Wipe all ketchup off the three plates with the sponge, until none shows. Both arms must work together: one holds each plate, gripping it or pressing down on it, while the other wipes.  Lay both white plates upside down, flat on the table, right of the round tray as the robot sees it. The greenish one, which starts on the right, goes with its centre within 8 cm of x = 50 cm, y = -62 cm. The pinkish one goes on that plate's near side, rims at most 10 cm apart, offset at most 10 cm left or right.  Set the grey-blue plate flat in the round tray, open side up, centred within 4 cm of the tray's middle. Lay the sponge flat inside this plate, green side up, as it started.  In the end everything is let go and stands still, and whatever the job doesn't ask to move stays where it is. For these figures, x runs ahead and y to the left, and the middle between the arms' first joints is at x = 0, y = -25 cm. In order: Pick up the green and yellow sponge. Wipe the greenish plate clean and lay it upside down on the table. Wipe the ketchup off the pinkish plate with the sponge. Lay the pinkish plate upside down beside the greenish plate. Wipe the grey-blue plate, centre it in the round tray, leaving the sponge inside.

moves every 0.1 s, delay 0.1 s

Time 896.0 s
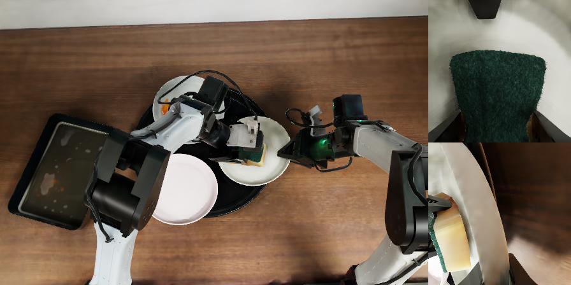C568 R533716326430570514569571489014 L511716328561579487481499402050

L512513524507521500500
L510507519507518499500
L509500515507514498500
L502487506505506499500
L497476502503501499500
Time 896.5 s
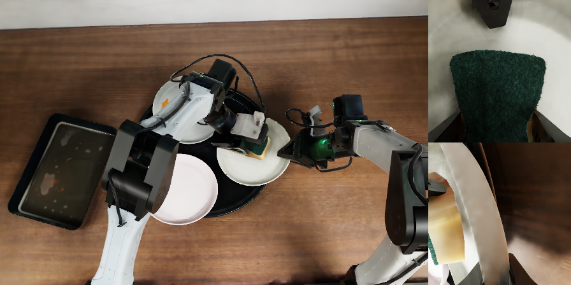C568 R533716326430570514569571489014 L514714334558579481465503407050

L492467499502498500500
L490457501503496499500
L493469503503496499500
L496487502
L498502500
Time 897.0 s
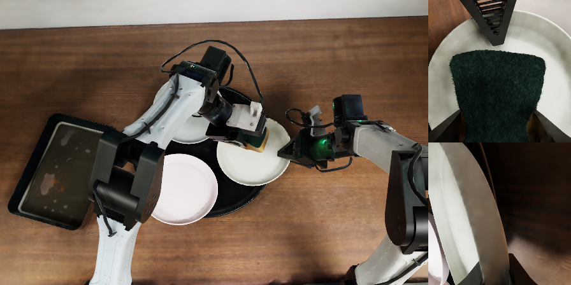C568 R533716326430570514569571489014 L511701334559579485468506406049

L499506499
L499506500
L499506500
L499506500
L499506500
L499505500
L499505500
L499505500
L499505500
L499505500
L500505500
L500505500
L500503500
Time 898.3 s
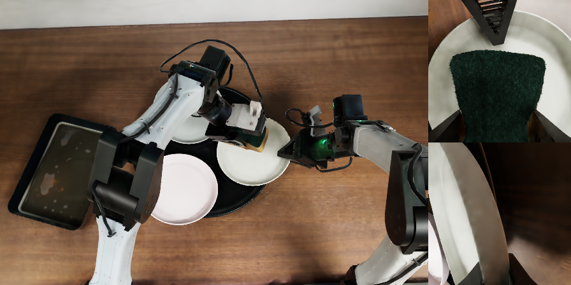C568 R533716326430570514569571489014 L511702333559579484468505405049

hold
hold
hold
L494498497500499500500
L488496495500498501500
R500498500 L476491490500495501500
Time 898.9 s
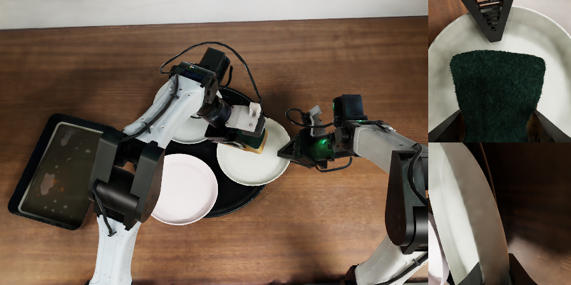C568 R533716326430570514569571489014 L509705332558580482469501405049

R500497500 L468479489503492501500
R500496500 L471471493506493500500
R501487500 L472468495508492500500
R503479500 L469473493507492500500
R505471503 L464477489505491501500
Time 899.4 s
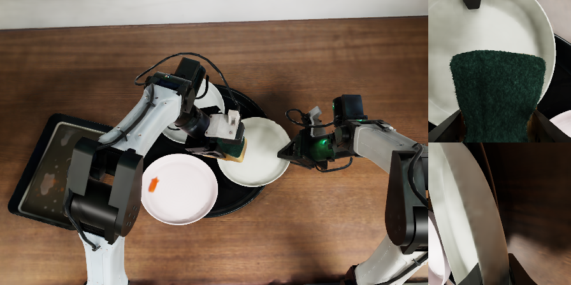C568 R533715324430570511569571485013 L495702325556581486479497402049

R504473507506500499500 L473480495506493501500
R504464512510498498500 L474481494507494501500
R503455513512496497500 L471483491506493501500
R503446516515495497500 L464483489506492502500
R503441520519493495500 L461483490507491502500
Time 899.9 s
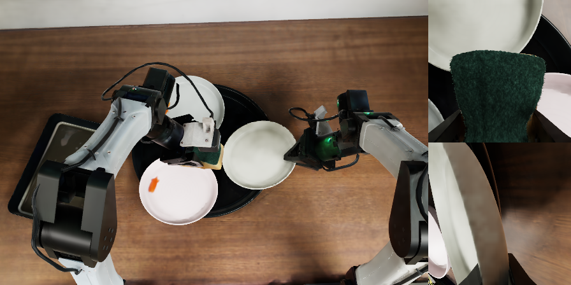C568 R537708323436577509575564483013 L481699319555583492492496400049

R502440520521491492500 L461485488506492502500
R501447519520490492500 L468488489506494502500
R503448520521489490500 L468489489506495503500
R504447520522487488500 L466489486506495503500
R507447523524485486500 L465489486506495503500
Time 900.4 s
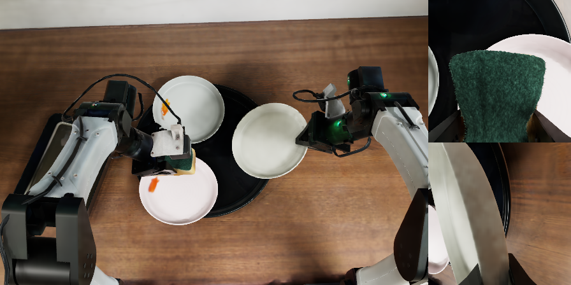C568 R542694327449585514586552497013 L466697314553585500506497400049

R510447526525484484500 L467490488506496503500
R513453527524484483500 L472491489506497503500
R514457527523484483500 L474492490505498503500
R516460528523484483500 L477491491505498503500
R517462528522484482500 L479491492506499503500
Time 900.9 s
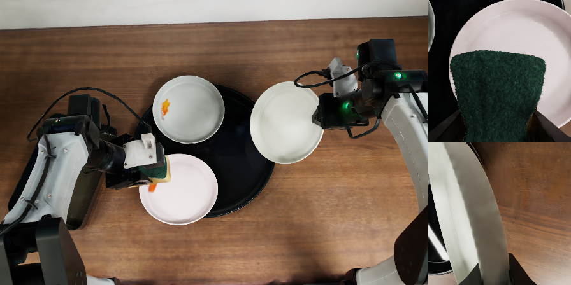C568 R550683337468591528594527519013 L453696308550587505516497401049

R519464529521484482500 L481492492506499503500
R520464530521484481500 L483492493505500503500
R520465531521484481500 L485493494505500502500
R522467531520485481500 L487493495505500502500
R523469531519485481500 L488493495505500502500
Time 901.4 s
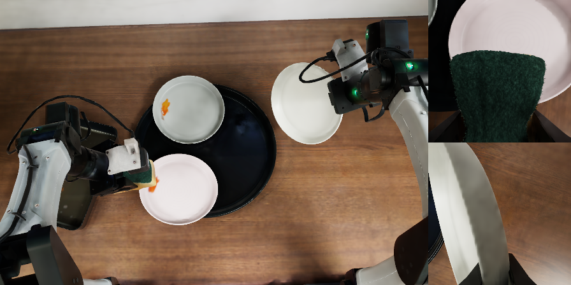C568 R558675346486589543593496537013 L446696305548587508521498402049

R524471531519485480500 L490493495505501503500
R524473531518485480500 L491493496505501503500
R524475530518485480500 L492493496505501502500
R523480528517485480500 L492493496504501502500
R523487526515485479500 L493494496504501502500
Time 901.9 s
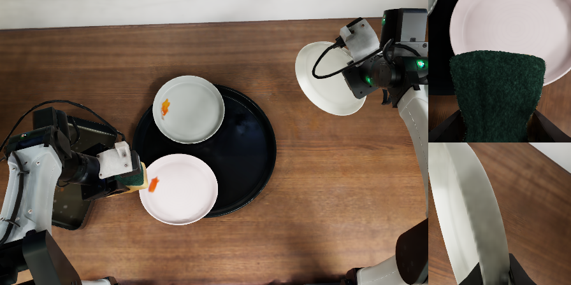C568 R569667359501577564582462544013 L442695304547588510524498403049

R521497520513486479500 L494494498505501502500
R520500520513486479500 L494493498505501502500
R518503517512486479500 L495493498505502502500
R517503516512485478500 L497493498504502502500
R514507514512485478500 L498494499504502502500
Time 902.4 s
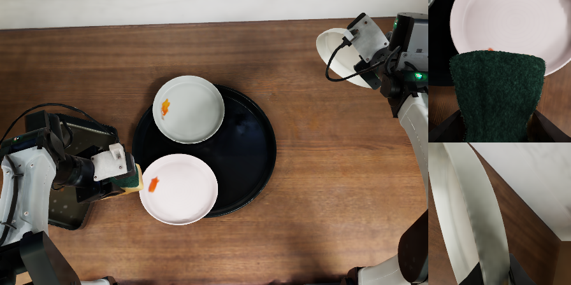C568 R580669369512561579562433542013 L440695303546588511525498403049

R513510514512485478500 L499494500504502502500
R511516513511486478500 L499493500505502502500
R509521512510486478500 L499493500505502502500
R506526511509485478500 L499493500505502502500
R504528510510484478500 L499495500503502501500
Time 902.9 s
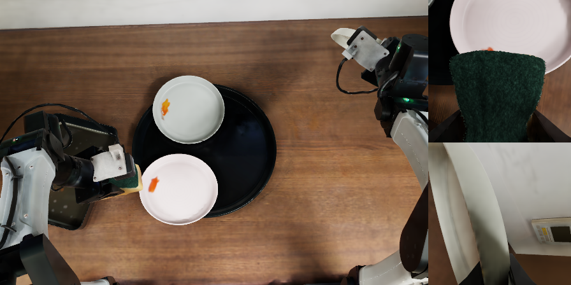C568 R588676375518538591535412531013 L440694303546588512524501403049

R501529508510484478500
R497531506509484479500
R493530504506485482500
R492527503505487485500
R490519502503489490500
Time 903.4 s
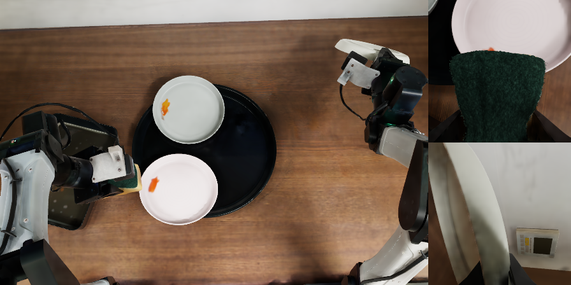C568 R592689378515521597509402520013 L440694302545588513523502403049

R490515501501491494500
R490507501500492497500
R491500500501493498500
R491501496497494500514
R490505492493494500500
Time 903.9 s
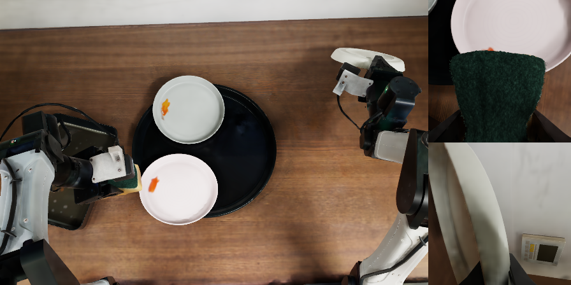C568 R592696378513524596506403523018 L440694302546588513523502403049

R490512486488494501510
R490509482487494501500
R491505483487494501510
R492503486488494502509
R492504490488494502512
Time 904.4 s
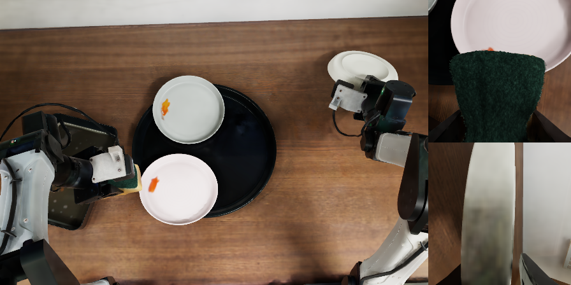C568 R590712368511554584510416553037 L440694302546588513523502403049

R493503495489495502508
R494494502494495501511
R495487507498495501508
R495484501501495500508
R494482495504495500505
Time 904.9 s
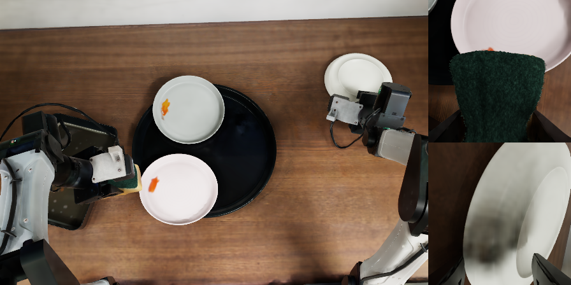C568 R589720361509570571511428569054 L440694302546588513523502403049

R493476488504496500500
R493471483504496501500
R494460490505496500500
R495455496506496500500
R495456500506496500500
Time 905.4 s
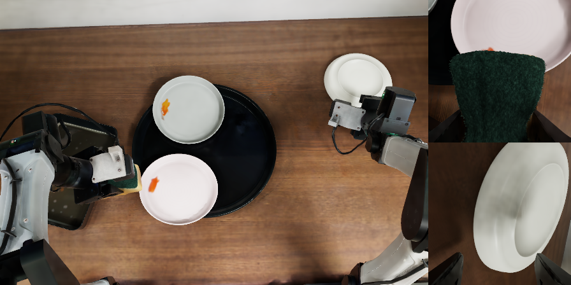C568 R588714355509571570511429570056 L440694302546588513523502403049

R495460502506496500500
R496462505507496500500
R496466508507496500500
R497465510508496500500
R497465510508496500500
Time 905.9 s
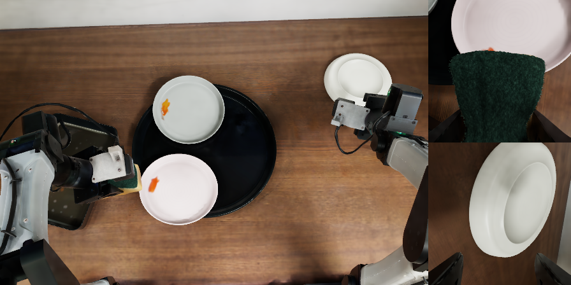C568 R588710352508572569511431571056 L440694302545588513523502403049

R497463511508496500500
R497462511508496500500
R497462512509496500500
R497463511509496500500
R497466511508496500500
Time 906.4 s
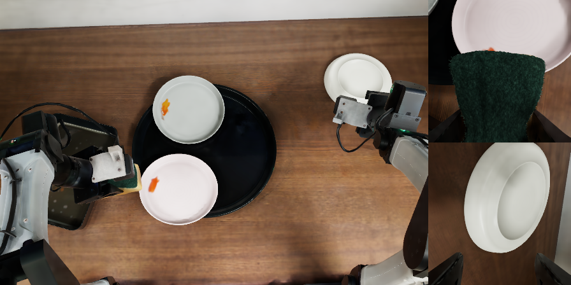C568 R588706352508572569511431571056 L440693302545588513523502403049

R497469510508496500500
R497471511508496500500
R497472510508496500500
R497472510508496500500
R497472510508496500500
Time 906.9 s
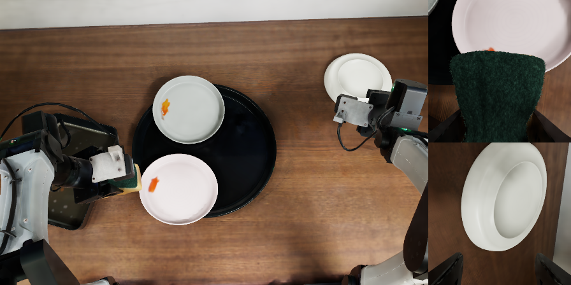C568 R588705353509571569511430571056 L440693302545588513523502403049

R496476509507496501500
R496486506504496501500
R496495503502497501500
R498500501
R499500500
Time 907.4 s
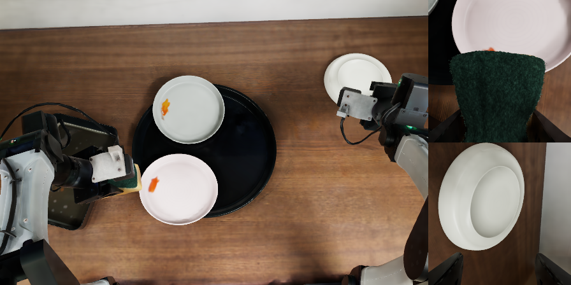C568 R587699355506567574509426567056 L440693302545588513523502403049

hold
hold
hold
hold
hold
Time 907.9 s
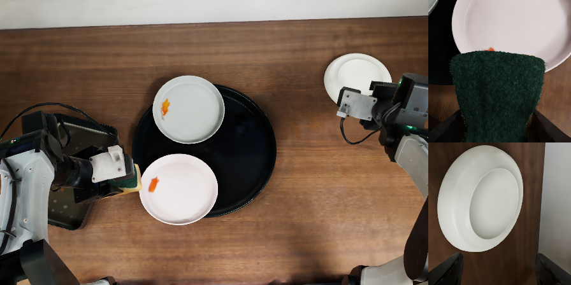C568 R587698355505567574509426566056 L440693302545588513523502403049

hold
R494501495499500500500
R489502491498500500500
R477503483495499501500
R467508474492498501500
R467511475492498501500
R468510474493499501495
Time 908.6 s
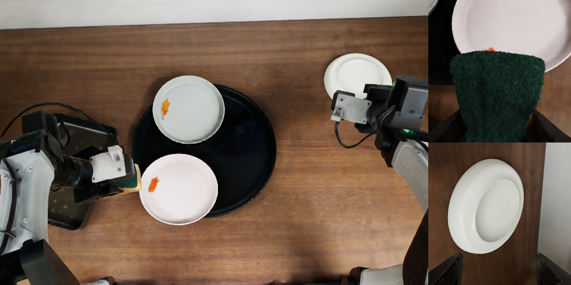C568 R579696351502568573506427568056 L440693302545588513523502403049

R467512471492500501495
R464512468491500501494
R474511476493501501500
R475511476493501501493
R472512472491501501495
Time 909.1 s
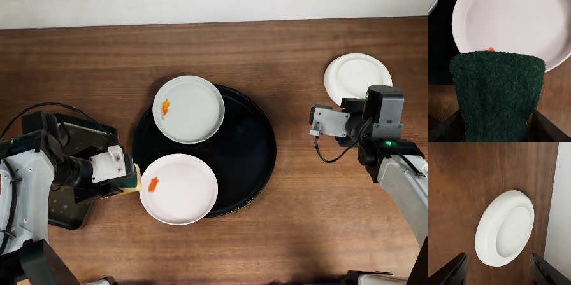C568 R567695342499573569504431573046 L440693302545588513523502403049

R465512468490500501500
R474510476493501501500
R476511476494502501500
R474513472492502500500
R467513468491500500500
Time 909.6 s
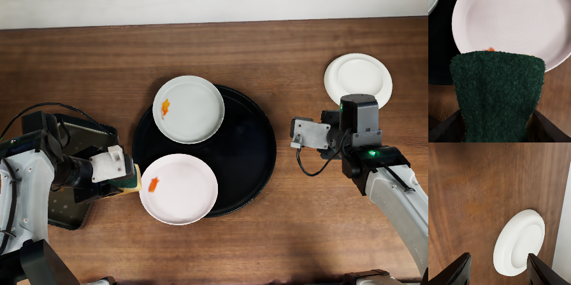C568 R554696333495578562501438578044 L440693302545588513523502403049

R477510476493501500500
R478510476493502500500
R475511473492502499500
R468509470492501500500
R478505479495502500500
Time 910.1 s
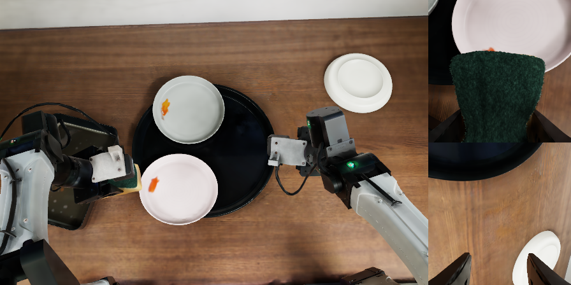C568 R541698322491584554497446584044 L440693302545588513523502403049

R477502481496503500500
R474501479496502500500
R467499477495501500500
R475497486497503501500
R474498486497503501500
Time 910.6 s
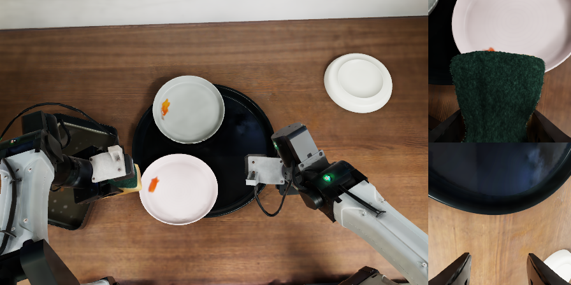C568 R529697313488587548495451587044 L440693302545588513523502403049

R472502481495502500500
R466504477494501499500
R475505484495502499500
R475505484496503499500
R472505481495502499500
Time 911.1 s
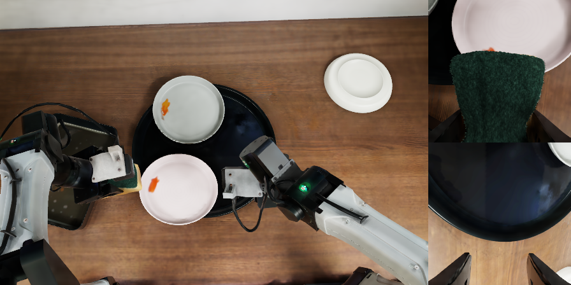C568 R518697305486589543494456590044 L440693302545588513523502403049

R465506477494500499500
R475506484495502499500
R475508483495502499500
R471509480494501499500
R464511476493499499500
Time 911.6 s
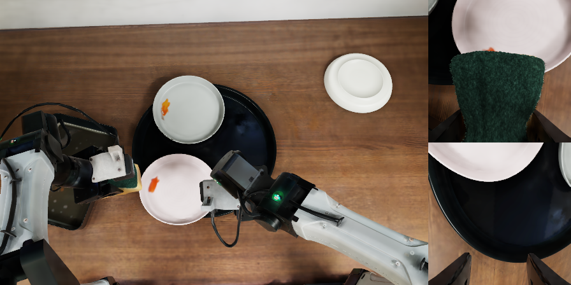C568 R506697297483592536491462592044 L440693302545588513523502403049

R473510482494500499500
R473512481494500499500
R470513478493500499500
R464515474491498499500
R472514478492499498500
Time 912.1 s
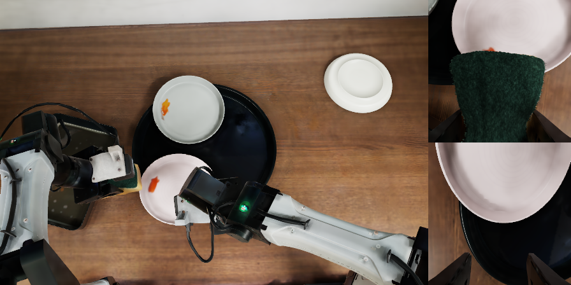C568 R493699289481594530488468594044 L440693302545588513523502403049

R476514480493500498500
R478513482494500498500
R479513483494499498500
R483513484495499498500
R486512486495499498500
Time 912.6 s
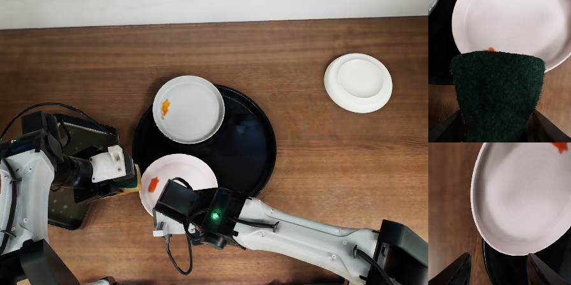C568 R484701284480595524486473595044 L440693302545588513523502403049

R488511487496500498500
R489511488496500498500
R491511488497500497500
R491511489497499497500
R491511489497499497500
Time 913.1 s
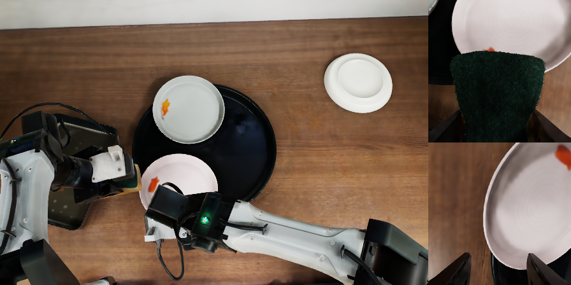C568 R480702282479595521486475596044 L440693302545588513523502403049

R492511490497499497500
R495510491497500497500
R497510492497500496500
R498510493498500496500
R498510494498500497500
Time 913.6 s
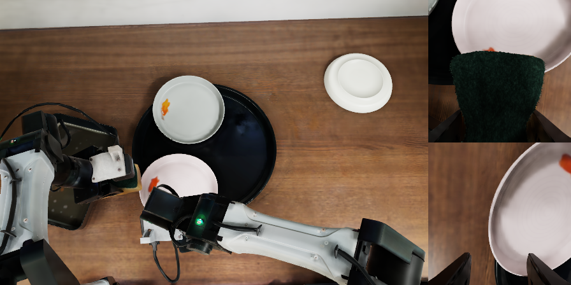C568 R479702281478596520486477596044 L440693302545588513523502403049

R499510494498500497500
R499510494498500497500
R499508495499500497500
R499504496
hold
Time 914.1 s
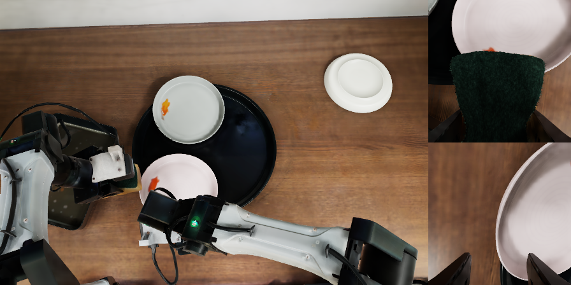C568 R479705279481596518485479597044 L440693302545588513523502403049

hold
hold
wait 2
R499505504500500500495 L507501501499502501500
R498510506500500500495 L513502501497504502500
R496519509499500501495 L524503502494508503500
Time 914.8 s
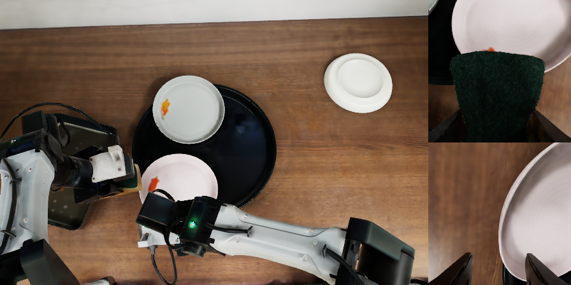C568 R478706279481597518485479597039 L441694303545588511522501402049

R495526511 L533504503492511504500
R500526509 L537506503491513505500
R506524506498499498500 L535507503491512506500
R509518503498499498500 L523505502493508505500
R510513501498499498500 L519507501494506504500
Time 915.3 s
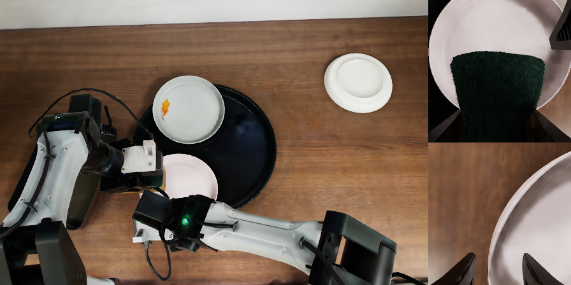C568 R474712282478596519486478597037 L455696305542590494505491401049

R510511500498499497500 L517509501495505504500
R510510501498499498500 L518510500495506504500
R509509501498499498500 L515509500496506504500
R509509501 L512506501498505503500
R508507500 L510505501498504503500
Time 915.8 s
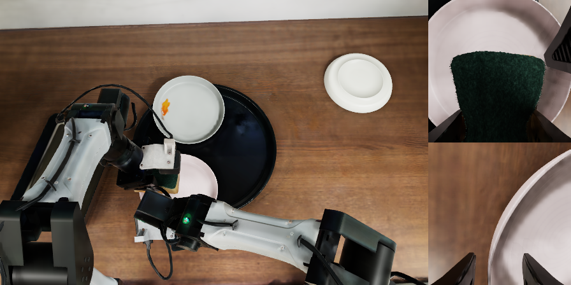C568 R475713282479596518486479597037 L461699306539591485498485401049

R504504500 L510505501499504502500
R502502500 L510505501499504502500
L509505500498504502500
L509505501499504502500
L507504501499503502500
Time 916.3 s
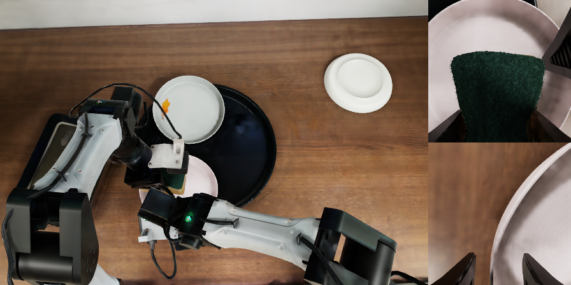C568 R476715282480597517485480597037 L464701306537591481495482402049

L505502500500502502500
L503501500
L503501500
L503501500
L503501500
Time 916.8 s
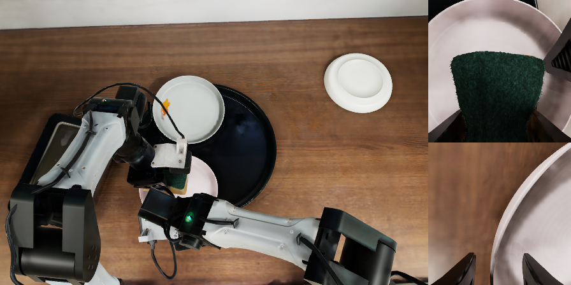C568 R476715282480597517485480597037 L465701306536591481495481402049

hold
hold
hold
hold
hold
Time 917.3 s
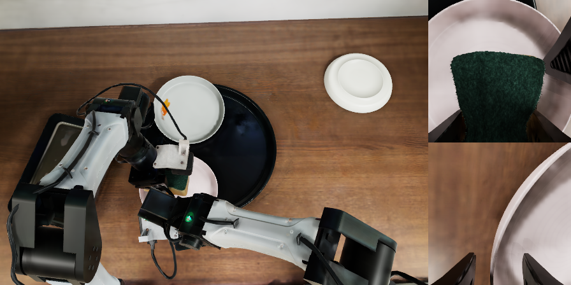C568 R476715282480597517485480597037 L466701306535592480494481402049

R500500498501500500495 L501502499
R501501495501500500495 L502505499
R501500495501500500493 L503511497500499500500
R500498495501500500493 L504516495499498500500
R498496497501500501493 L504521489497497501500
R498496497501500501493 L504524485496497501500
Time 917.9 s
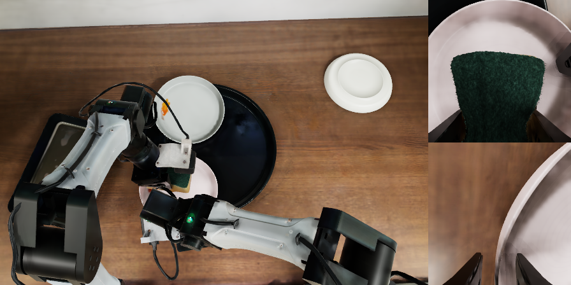C568 R477716282481597516484481597025 L467704308535592484495485401049

R498496497501500501493 L504524485496497501500
R498496497501500501493 L502524484495496501500
R497496497501500501493 L499524484496496501500
R498496498501500501493 L497525483495497501500
R498496499501500501494 L495522487495501500500
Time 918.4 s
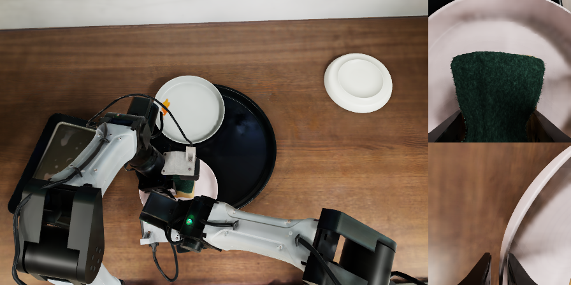C568 R477716281481597517485480597011 L469711306535592486499485401049

R499496499500500501495 L493519492495505499500
R499497499500500501495 L493515500496511498500
R499498498499500500495 L493511507498516497500
R499499498499500500495 L496508515499519496500
R499501498498500500495 L498509516499520496500
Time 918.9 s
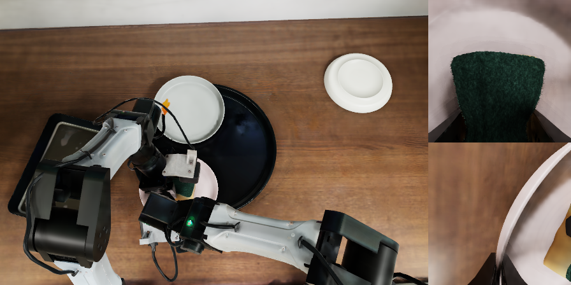C568 R477715282480596519485478596005 L469716307534591476486479403049

R499501498498500500506 L497509509501513497500
R499501498 L495508501502506498500
R499501498 L492505489501497501500
R499501498 L490504482501490502500
R498501498 L490504476500485503500
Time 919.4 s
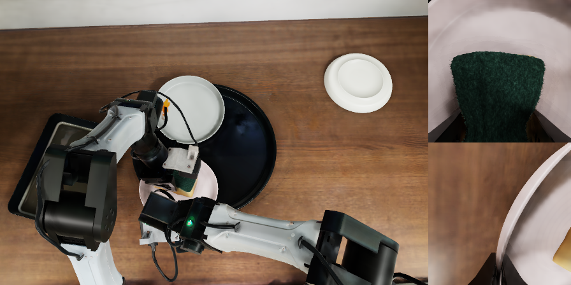C568 R477715282480596519485478596005 L469716310536591477480484403049

R498501498 L491504470497482505500
R498500498 L492506474495487504500
R498500499 L492508480493494503500
L492510491494504502500
L492512499494511500500
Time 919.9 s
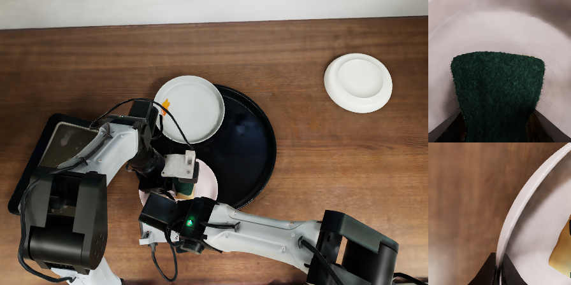C568 R477715281480596518485479597005 L468715307537592483492485401049

L495513506495516499500
L497514511497519498500
L498506510499516499500
L499499507501512499500
L498487503502506500500
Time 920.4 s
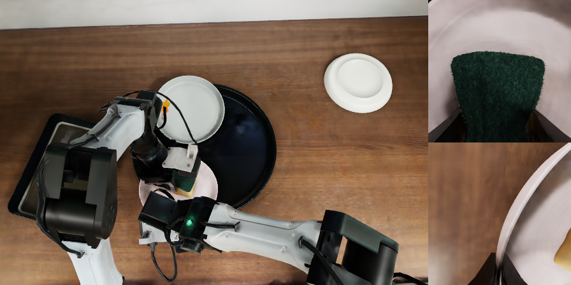C568 R476714281479596518486479597005 L469716311535589471477479405049

R501502500 L498479502502502501500
R503503501 L500475500502499501500
R503503501 L501474501503498500500
R503503501 L501473502504498500500
R503503501 L500476502503498500500
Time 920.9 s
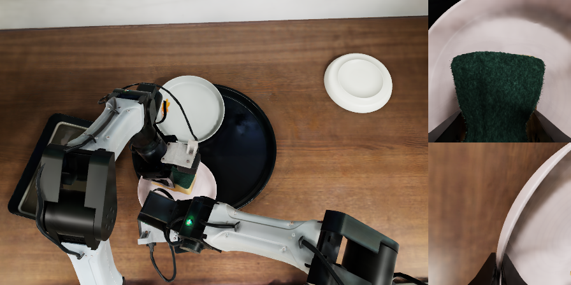C568 R476714281479596517485480597005 L469710311534590471477478405049

R503503501 L500479501503498500500
R503503501 L500482501503498500500
R503503501 L500482501503498500500
R503503501 L500481501503499500500
R503503501 L500481501
